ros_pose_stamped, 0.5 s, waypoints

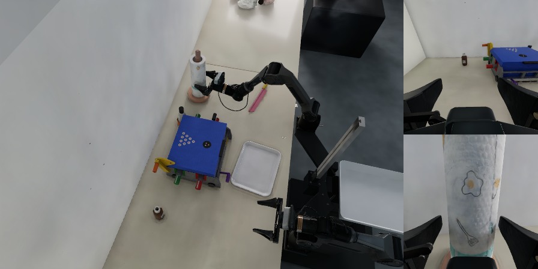R 584 -388 133, 98 -16 7, -16 -99 0, 99. L 184 293 198, 97 -1 -22, -1 -100 -1, 99. Camera 316 639 1234, 13 -52 -84, -97 -25 0
right_pose: {position: {x: 0.5837, y: -0.3876, z: 0.1334}, orientation: {x: 0.680, y: -0.054, z: 0.729, w: 0.059}}
right_gripper: {position: 0.0994}
left_pose: {position: {x: 0.1840, y: 0.2929, z: 0.1976}, orientation: {x: -0.782, y: 0.007, z: -0.623, w: 0.001}}
left_gripper: {position: 0.0994}

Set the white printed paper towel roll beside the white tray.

right_pose: {position: {x: 0.5952, y: -0.3914, z: 0.1293}, orientation: {x: 0.675, y: -0.056, z: 0.733, w: 0.062}}
right_gripper: {position: 0.0959}
